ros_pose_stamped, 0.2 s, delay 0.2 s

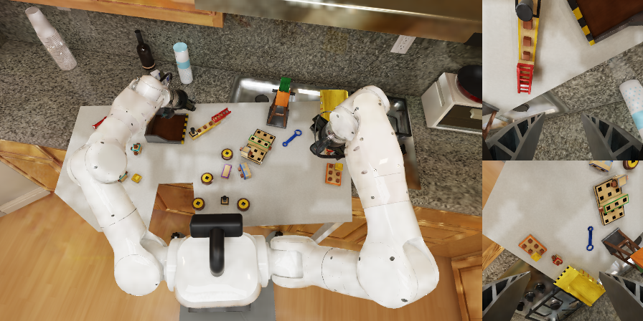R 334 -331 372, 32 -8 -94, 77 60 22, 72. L 666 131 187, 55 -33 -76, 59 80 8, 37. Camera -117 -39 1085, 48 -3 -88, -3 -100 2
right_pose: {position: {x: 0.3340, y: -0.3312, z: 0.3716}, orientation: {x: 0.447, y: 0.878, z: 0.040, w: 0.165}}
right_gripper: {position: 0.0721}
left_pose: {position: {x: 0.6657, y: 0.1311, z: 0.1875}, orientation: {x: 0.306, y: 0.888, z: -0.069, w: 0.336}}
left_gripper: {position: 0.0375}

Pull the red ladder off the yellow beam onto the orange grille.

right_pose: {position: {x: 0.3340, y: -0.3312, z: 0.3719}, orientation: {x: 0.446, y: 0.879, z: 0.039, w: 0.165}}
right_gripper: {position: 0.0710}
left_pose: {position: {x: 0.6480, y: 0.1160, z: 0.1422}, orientation: {x: 0.362, y: 0.881, z: -0.091, w: 0.291}}
left_gripper: {position: 0.0365}
